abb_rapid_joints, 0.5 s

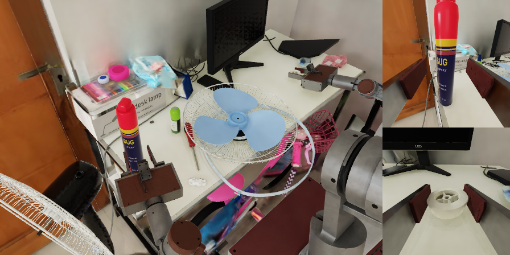R joints 89 -82 -88 -87 44 13 -38, 544 -340 41, 96 10 -24, 11 -99 0, 47. L joints -72 -85 65 -118 -89 40 71, 499 500 180, 94 -33 3, -33 -94 0, 59. Camera 4 729 816, 53 -46 -71, -65 -76 0
T_ROB_R: MoveAbsJ [89.2,-82.2,-88.4,-87.2,44.2,13.4,-37.7], vmax, fine, tool0;
T_ROB_R: g_MoveTo 46.7;
T_ROB_L: MoveAbsJ [-72.1,-84.6,65.4,-118.3,-88.5,39.6,71.0], vmax, fine, tool0;
T_ROB_L: g_MoveTo 58.7;

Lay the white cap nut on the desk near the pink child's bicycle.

T_ROB_R: MoveAbsJ [89.6,-80.9,-90.2,-85.4,45.3,11.3,-37.4], vmax, fine, tool0;
T_ROB_R: g_MoveTo 1.6;
T_ROB_L: MoveAbsJ [-76.2,-86.7,69.1,-116.1,-83.6,36.7,69.9], vmax, fine, tool0;
T_ROB_L: g_MoveTo 84.0;
